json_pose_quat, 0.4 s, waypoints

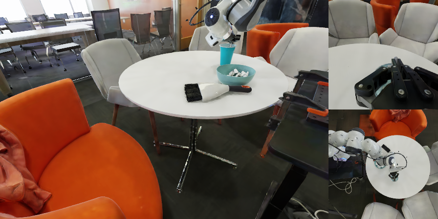R 596 -392 136, 7 -90 -44, -100 -9 3, 8. Camera 186 618 359, 59 -58 -56, -73 -68 -6
{"arm": {"position": [0.596, -0.392, 0.136], "rotation": [0.364, 0.632, -0.566, 0.384], "gripper": 0.008}}

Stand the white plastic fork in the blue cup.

{"arm": {"position": [0.602, -0.395, 0.139], "rotation": [0.361, 0.625, -0.561, 0.405], "gripper": 0.030}}
